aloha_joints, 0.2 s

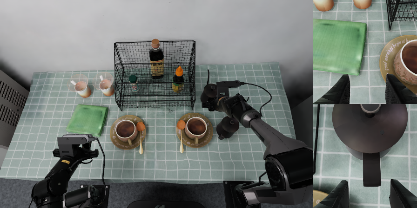R joints 12 92 -51 -12 26 21, 363 -232 100, 45 1 -89, 3 -100 0, 36. L joints 16 29 -25 -24 45 28, 186 286 202, 74 -4 -67, -5 -100 0, 30. Camera 0 -2 873, 43 3 -90, -2 -100 -5
[0.287, 0.513, -0.430, -0.411, 0.779, 0.491, 0.30, 0.209, 1.601, -0.888, -0.209, 0.460, 0.368, 0.36]

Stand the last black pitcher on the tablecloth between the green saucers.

[0.287, 0.513, -0.430, -0.411, 0.779, 0.491, 0.30, 0.204, 1.656, -0.885, -0.233, 0.406, 0.390, 0.36]
